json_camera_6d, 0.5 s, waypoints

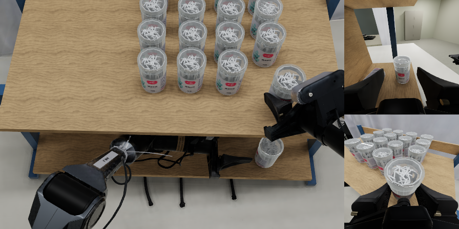R 194 -37 749, -42 -46 78, 88 -42 22, 48. L 155 62 931, 99 8 15, 0 90 -44, 68. Camera 989, 0 -46 -89
{"right": {"position": [0.194, -0.037, 0.749], "rotation": [-0.228, -0.779, -0.584, 0.880, -0.422, 0.220], "gripper": 0.048}, "left": {"position": [0.155, 0.062, 0.931], "rotation": [0.170, -0.431, -0.886, -0.003, 0.899, -0.438], "gripper": 0.068}}

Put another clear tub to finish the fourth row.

{"right": {"position": [0.198, -0.046, 0.753], "rotation": [-0.239, -0.780, -0.578, 0.876, -0.430, 0.219], "gripper": 0.005}, "left": {"position": [0.155, 0.067, 0.936], "rotation": [0.177, -0.445, -0.878, -0.007, 0.891, -0.453], "gripper": 0.067}}
